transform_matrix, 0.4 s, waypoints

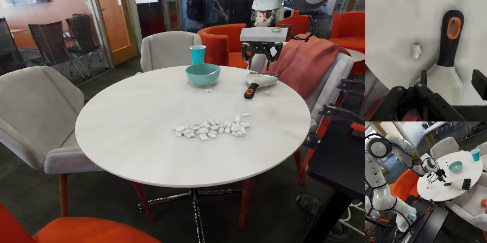R 487 -111 113, 4 -20 -98, 96 29 -1, 63. Camera 184 625 371, 60 -58 -55, -73 -68 -7
matrix: -0.283 0.958 0.044 0.487 0.938 0.286 -0.197 -0.111 -0.202 -0.015 -0.979 0.113; gripper: 0.063

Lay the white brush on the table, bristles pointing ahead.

matrix: -0.230 0.972 0.049 0.498 0.951 0.235 -0.203 -0.116 -0.209 0.000 -0.978 0.097
